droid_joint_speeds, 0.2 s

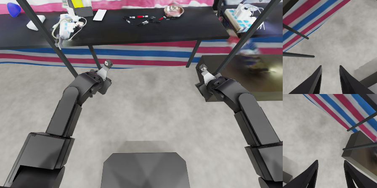R joints -5 25 8 -95 -4 23 49, 562 -268 56, 69 8 -72, 48 -80 37, 46. L joints 11 -16 -12 92 4 -22 -56, 583 193 54, 64 -13 -76, -52 -81 -29, 32. Torso joints 60. Base. Camera 219 23 556, 50 0 -87, -1 -100 0

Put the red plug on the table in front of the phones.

[0.01, 0.34, 0.12, -0.25, -0.25, 0.48, 0.30, 0.53, 0.24, -0.01, -0.30, 0.03, 0.16, -0.42, -0.49, 0.68, 0.000, 0.000, 0.000, 0.00]
